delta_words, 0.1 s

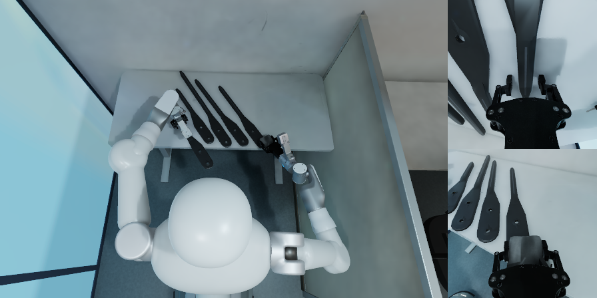R 244 1148 513, -42 41 81, 89 1 46, 57. L -208 1186 625, 4 99 12, -85 10 -52, 45. Camera 1202, 2 93 38, 100 -2 0

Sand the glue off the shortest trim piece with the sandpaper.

R right 72 away 15 cw 5 tipright 1 close 18 L up 10 away 1 ccw 1 open 1
